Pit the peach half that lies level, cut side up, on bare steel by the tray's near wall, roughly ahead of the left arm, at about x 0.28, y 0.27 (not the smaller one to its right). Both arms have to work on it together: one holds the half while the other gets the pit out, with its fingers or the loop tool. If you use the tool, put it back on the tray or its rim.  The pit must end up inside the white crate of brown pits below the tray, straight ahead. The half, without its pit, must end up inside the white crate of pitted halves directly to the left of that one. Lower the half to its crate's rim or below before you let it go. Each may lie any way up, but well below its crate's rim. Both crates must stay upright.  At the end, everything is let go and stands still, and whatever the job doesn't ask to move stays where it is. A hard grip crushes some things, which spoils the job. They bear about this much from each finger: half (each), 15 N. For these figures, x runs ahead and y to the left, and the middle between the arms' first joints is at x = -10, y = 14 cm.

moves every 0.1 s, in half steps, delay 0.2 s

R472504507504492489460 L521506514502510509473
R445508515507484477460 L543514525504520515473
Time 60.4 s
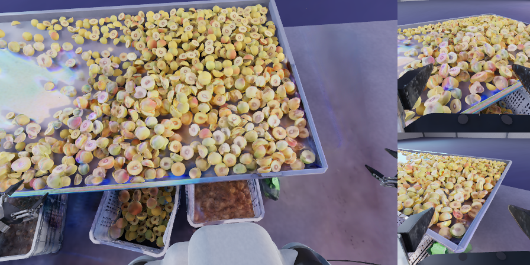C565 R651695318448529580584499555102e640709192 L368694299542525587590499457102e398711177

R428510518509478470460e506472495 L556518532504524518480e482468509
R426508520509478470470e509464495 L556518532504524518495e481460505
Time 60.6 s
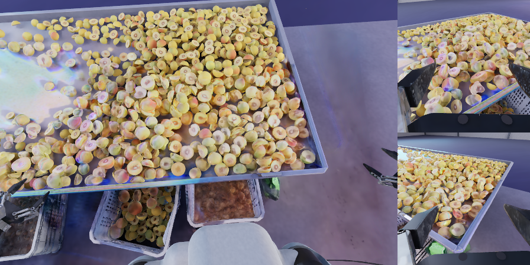C565 R648695318447530579582493557083e640709192 L371695300544526586588503453087e397710177

R427514517508478471481 L556522532502524519500
R425514515508478471491 L556522532502524519500
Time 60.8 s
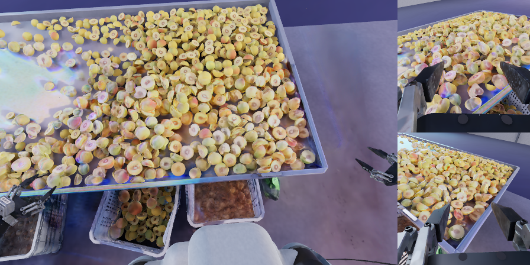C565 R641696320445533577576483563056e641707192 L376696304550527582584510446076e395707179

R425514515508478471500 L556520530504524518500
R425512515511478471500e511472504 L556518530505524519500e479464519
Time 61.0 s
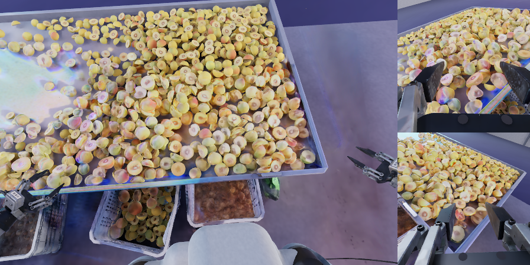C565 R634697322443536573569473567044e642705192 L381698307554530578578516440075e393705180

R425512515511478471500e511468504 L556520530505524519500e478458517
R426516512508480471500 L555524528502524519500
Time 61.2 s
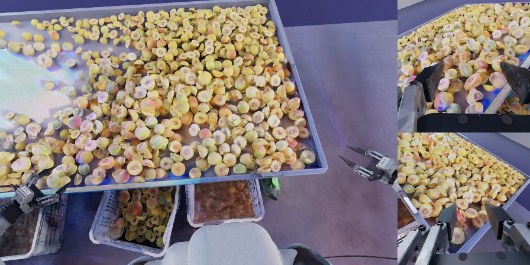C565 R627698324441540570560464571043e643704193 L387700310559532574572522434075e391703183

R427516514508480471500 L557524527504524518500
R426514512508478471500 L557522527504524518500
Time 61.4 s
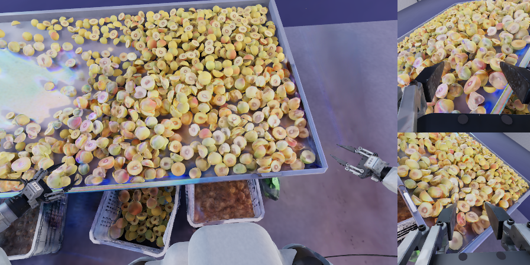C565 R620700325441544568551456573043e644701194 L392702313562535570564528429075e389699185

R426514512509478470500 L557522527504524518500e479470532
R427514511511478471500e514474522 L557522527505524519500e479466534
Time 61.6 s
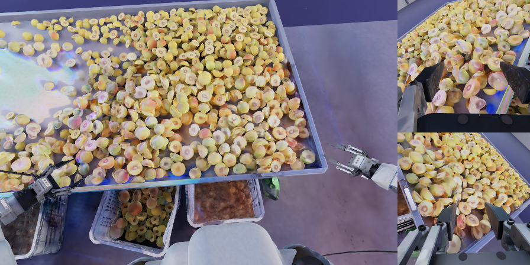C565 R614702327441548565541449575043e645700196 L397704315566538565556533424075e387697188

R426516510509478473500e516472523 L557524524503524520500
R428520508508478471500 L557522524503524520500
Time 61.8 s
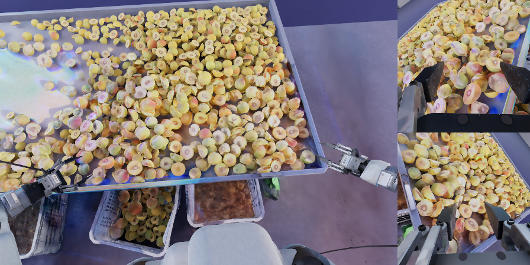C565 R607703328442552562530442576043e646698198 L403706318568541560547538420075e384695191

R425518508509476470500 L557522524504524518500
R425516508511478471500 L556524522504524518500
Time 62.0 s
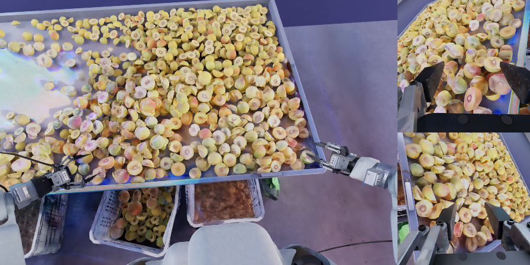C565 R600705329443556560518438576043e648695201 L408709321570546555538542417075e382692195

R425516505511478471500 L556526522504524518500
R425520505508478471500 L557524521505524519500
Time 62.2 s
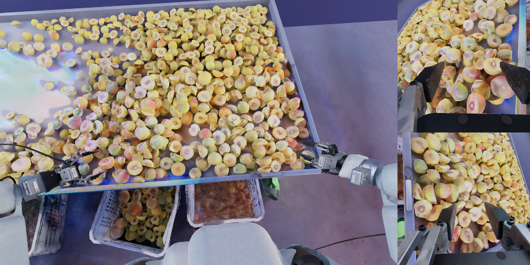C565 R593706330444560558506434575043e650694205 L414711323571549550528545415075e381691200

R425520505508478471500 L556526520501524517500
R428520505509478473500 L558526518497524515500
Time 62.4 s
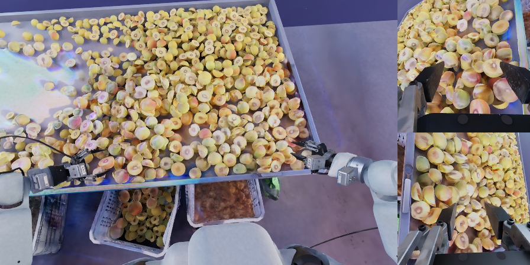C565 R586708331447564556493431572043e651692209 L419713325572553545518548414075e379689204

R427520504511478471500 L558528518491526515500
R427520504511478471500 L556528517488526514500
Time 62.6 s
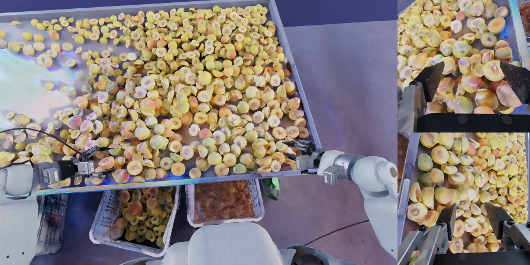C565 R579710332449567554481430569043e653690215 L425716328572558539508549413075e378687210

R426522502509474475500 L554530516487524513500
R427522501508472478500 L551532513487524513500
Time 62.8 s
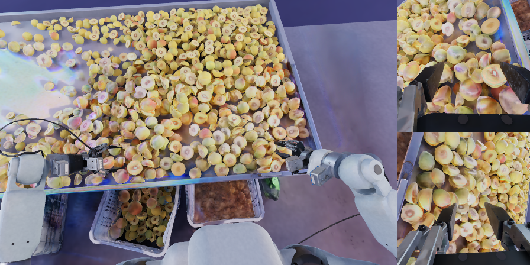C565 R573712333453570553469430565043e655688222 L431718329572562530497547412075e376685217

R430524501508470481500 L551532513488524514500
R429526500509468483500 L551532513488524514500
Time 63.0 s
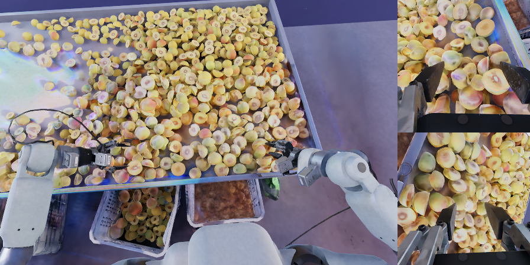C565 R566714334454573551457431559043e655686229 L436721331571567521487542410075e376682226

R432528500508468484500 L551532511487524513500
R429528497506468482500 L551534511487524513500
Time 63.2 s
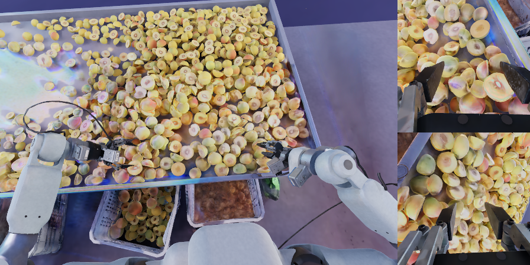C565 R559716334454574549447433551043e656683237 L442724332569571512477538410075e376680234

R430528499506468482500 L550534509488524514500
R432528500508468484500 L550534509488524514500
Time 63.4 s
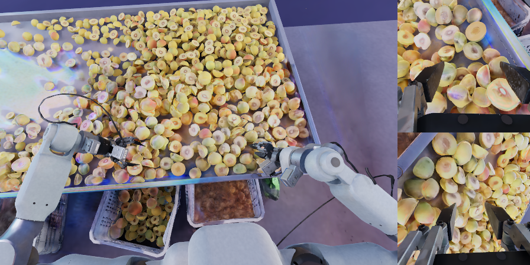C565 R552719335453575546437435543043e655681244 L447727333567574503468533411075e377678243

R433528502508468484500 L551534506487524513500
R433528499508470484500 L549536505487524513500
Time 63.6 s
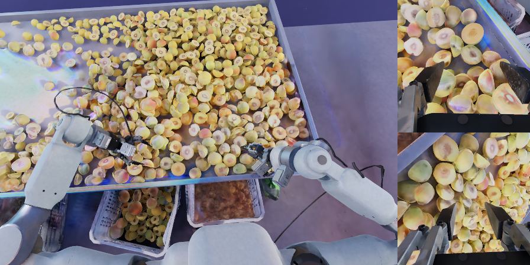C565 R545721334453577543429438533043e654679253 L452730334563578495459527413075e379676252

R433528499508470484500 L548538503488524514500
R435530498506468482500 L547536501488524514500
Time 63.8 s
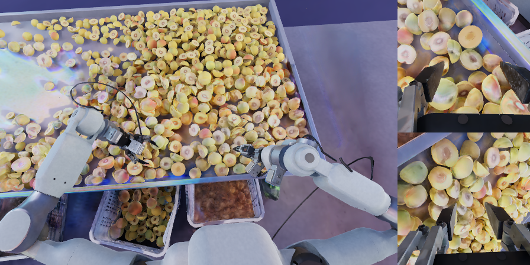C565 R538724335453579540422442523043e651678261 L458734334558580486450522416075e383674261

R440528498508472484500 L543532500490522513500
R450524501507478487500 L533530500491518512500
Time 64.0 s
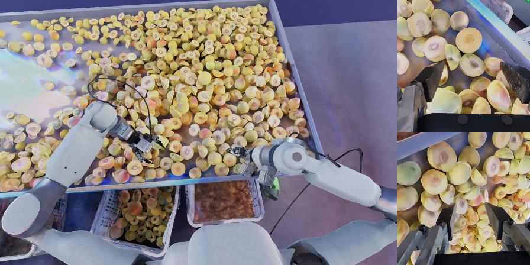C565 R531727334454580538417446512043e648676270 L463737334553582477442516420075e387670269

R460520498504480489500 L526524500492514509500e548460551
R479512499501488494500 L513514500495508507500e533462530
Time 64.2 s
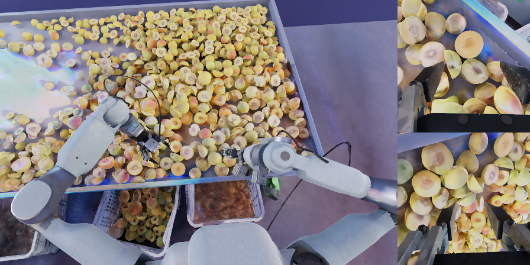C565 R526729335455581536413450502043e644674277 L468741334548583471435511424075e392666276

R484510502501492494500 L508512501498506507500
R481510502502492493500 L510510500497508505500
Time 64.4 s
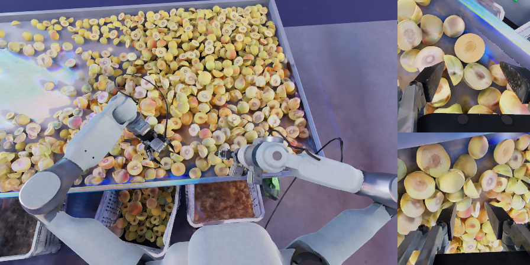C565 R522731334455582534412453496043e641674281 L470743334544583466432507427075e396663281

R480512500503492495500 L516512498495508504500e533472525
R484510500502492496500 L512512499497506502500e532466521
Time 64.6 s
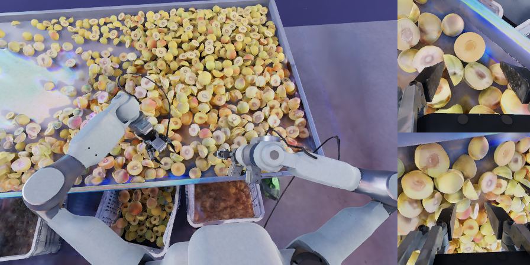C565 R520731334456583533411455493043e640673284 L471744334542584465430505429075e399660283

R488508497500492497500 L503510500498504504500
R487506500500494497500 L506506501498504504500
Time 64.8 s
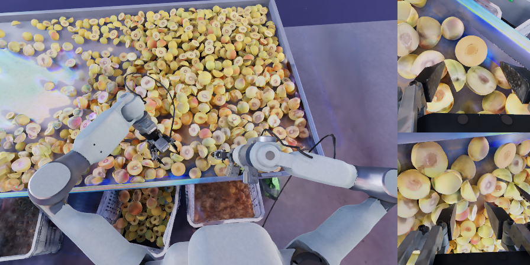C565 R519732334456583533410457490043e638673286 L473745333540583462428503431075e402659286

R488508501500496497500 L507506499e527478515
R488508501502494496500 L509508498497504502500e530472515
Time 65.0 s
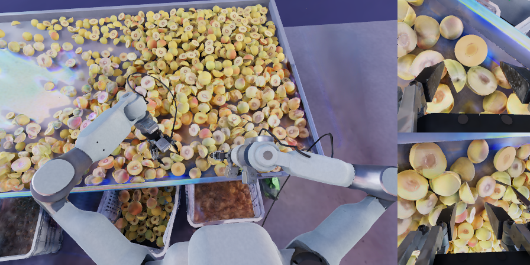C565 R517733334456584532410458488043e637673287 L473745333539584461427502432075e404656287

R493506501502496496500 L503506500498504504500
R496504501 L501504502
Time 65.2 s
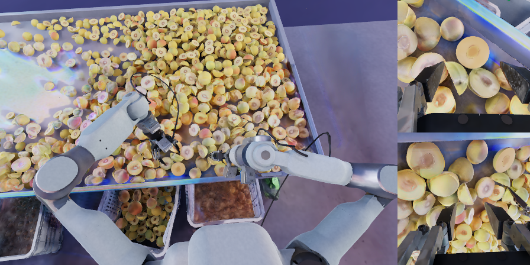C565 R516734334456584532410459486043e636672289 L475746333538583460426501433075e406655288

hold
hold
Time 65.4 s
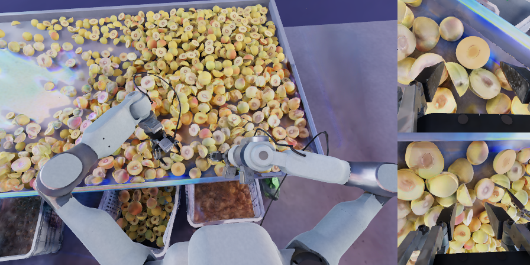C565 R515734334457584532410460485043e635672290 L475747333536584459425500434075e408653290

hold
R476510496502496493495 L505514491500516500500
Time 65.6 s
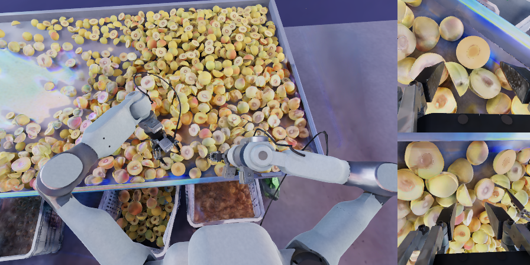C565 R515734334457584532410460484043e634672290 L475747333536584459425500434075e408653290

R450520488506490485495 L511528481497530500500
R435524482506488482493 L517536476496536498500
R435524485506490482493 L515536480496536498500
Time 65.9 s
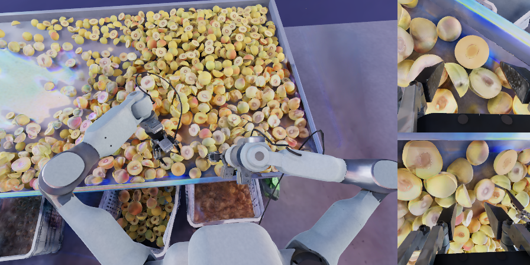C565 R512736334459585532409463482040e631671294 L475748332533584456420500439075e410654291

R437524488506490482493 L512534480496530498500e542502531
R437526488506488482493 L508534481497526500500
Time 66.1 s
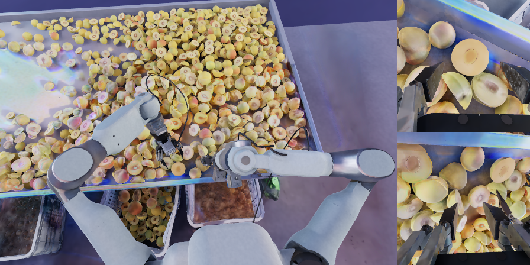C565 R505738332464587533407470478036e622669302 L477752330528583451413500451075e414655295

R439526490508488484495 L502532483498514501500
R439528490508490484500e394456537 L506528485
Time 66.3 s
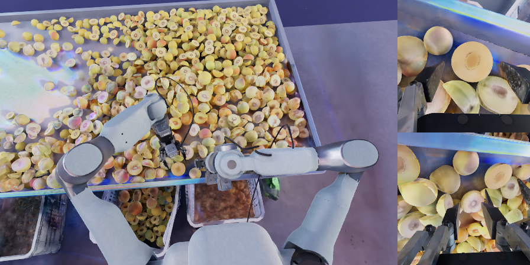C565 R499741330468589533407476474031e613667308 L478755328523582448408500460075e418655298

R445528492508492484500e397450527 L504516489500500500495
R456524499506492485500 L502506493499500498495
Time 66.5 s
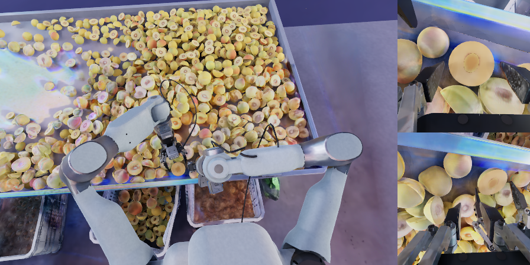C565 R493744329472589534407482469028e602665313 L478758327520582447407500464075e420656299

R466520499504494489500 L500500497499498498493
R481512502502496493500 L499500498500498500493
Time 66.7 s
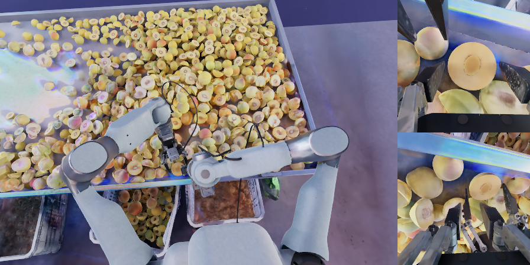C565 R487746328475590536407488466028e593661315 L479759326520582447407500464073e420657299

R484510500502498493500e464476500 L500500500500500500493
R484512500502498493500e462474500 L502500499500500500493
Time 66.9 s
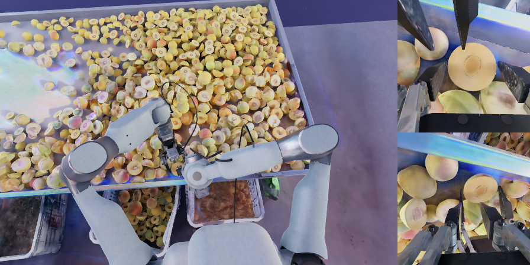C565 R484748328478590537407492464028e587660317 L479759326521582447407500464069e419657299

R482510499503496495500 L502500499500500500493
R487510503 L500500500500500500493
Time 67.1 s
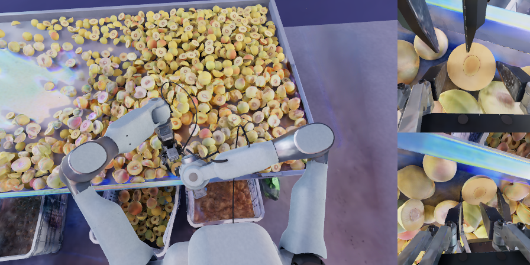C565 R483749328480591537407494463028e583658317 L479759326521582447407500464064e419657299

R488508501502498496500 L500500500500500500493
R488508501e476490498 L500500500500500500493
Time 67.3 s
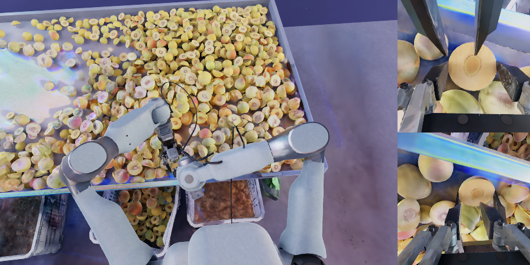C565 R481750327481591538408496462028e580657317 L479759326521582447407500464061e419657299

R489508499500498497500 L500500500500500500495e508492501
R490506500502498496500 L500500500500500500495e508490501
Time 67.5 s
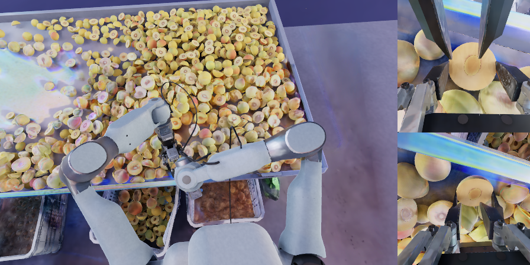C565 R480751328482591538408497462028e578656317 L479759326521582447407500464060e419657299

R492504499 L500500500500500500506
R496502501
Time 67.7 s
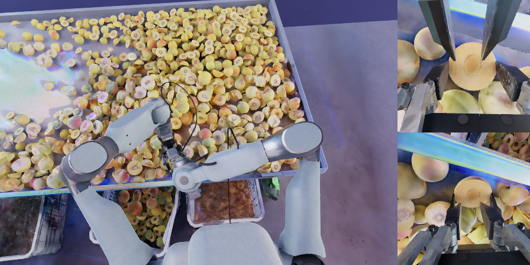C565 R479752327482591538408499461028e576656317 L479759326521582447407500464060e420656299

hold
hold
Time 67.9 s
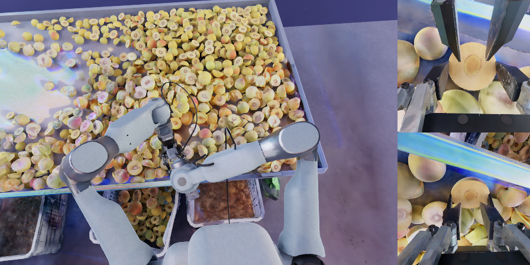C565 R478752327483591538408499460028e574656317 L479759326521582447407500464060e420656299

hold
hold
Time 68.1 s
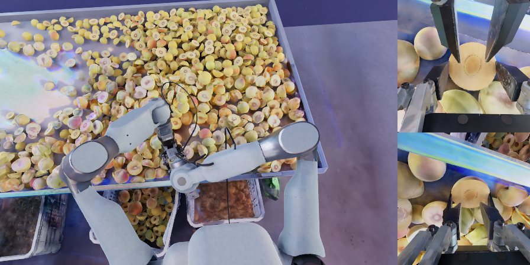C565 R478752327483591538408499461028e574656317 L479759326521582447407500464060e420656299

hold
hold
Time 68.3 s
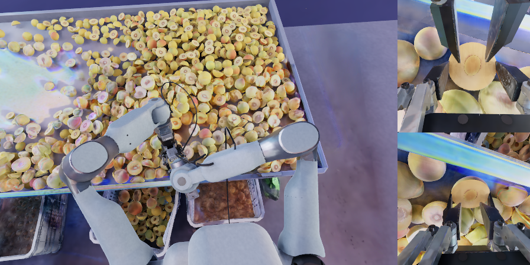C565 R478752327483591538408499461028e574656317 L479759326521582447407500463060e420656299

R500514500
R498526501
R497528502
R497520502
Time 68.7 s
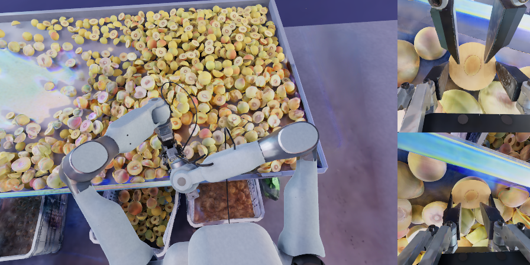C565 R478754328483591539408500460028e574656317 L479759326521582447407500463060e420655299

R497514502
R497512500
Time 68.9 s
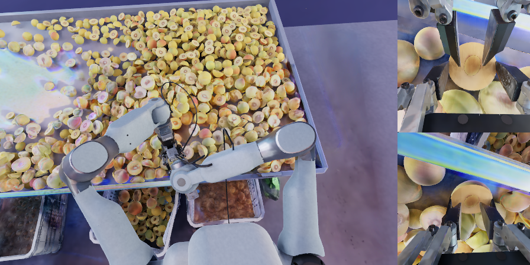C565 R478756328483591539408500460028e573657318 L479759326521582447407500463060e420655299

R499508498500500500495
R499504498498500501495
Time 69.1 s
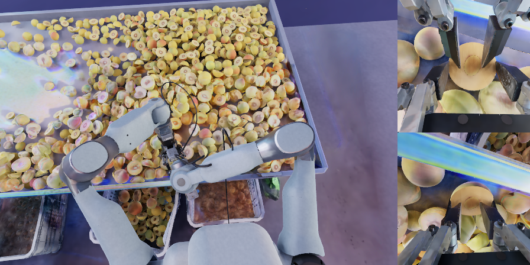C565 R478757328483591539408500460028e573658318 L479759326521582447407500463060e420655299

R499504498498500501492
R499504498498500501492
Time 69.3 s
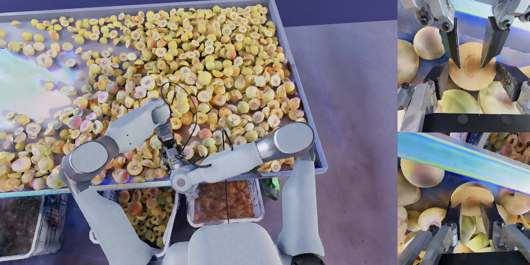C565 R478757328483591539408500460026e572658318 L478759326521582447407500463060e420655299

R500504500500500500492
R500502500500500500492
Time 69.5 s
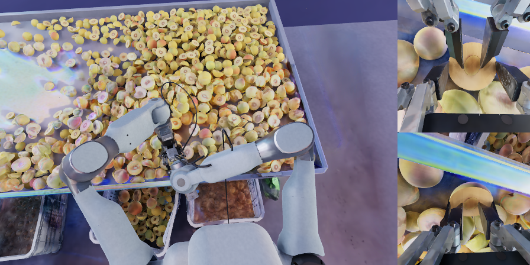C565 R478758328483591539408500460022e572658318 L479759326521582447407500463060e420655299

R500502500500500500495
R500502500500500500495
